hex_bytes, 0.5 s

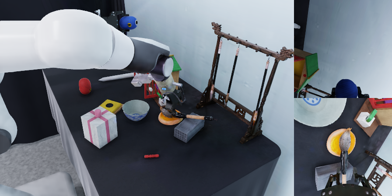R 114 527 757, 32 87 38, 46 -49 74, 33. L -94 287 1055, 93 12 36, -1 -94 34, 56. Camera 621, 0 54 84, 100 0 0

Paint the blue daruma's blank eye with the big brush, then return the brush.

7AB7DB7FB7FA80A7BF83C800800800800800800569
